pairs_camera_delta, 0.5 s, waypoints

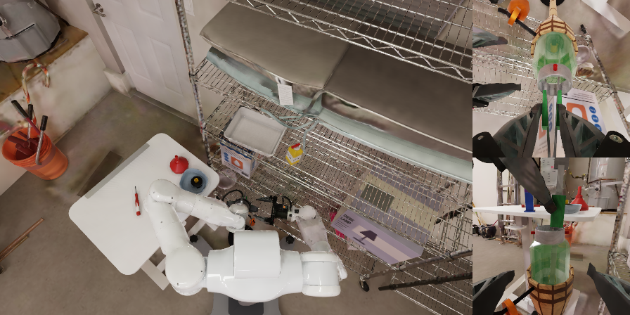R 106 263 1408, -97 -11 21, 20 -86 47, 87. L 40 211 1349, 14 -12 98, -98 -18 12, 21. Camera 1297, -1 -49 -87

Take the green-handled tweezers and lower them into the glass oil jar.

R: position x=+0 y=+0 z=+0 grip=+1 | L: position x=-1 y=+1 z=+0 rotation rx=-0.2 ry=-0.2 rz=+0.2 grip=+10
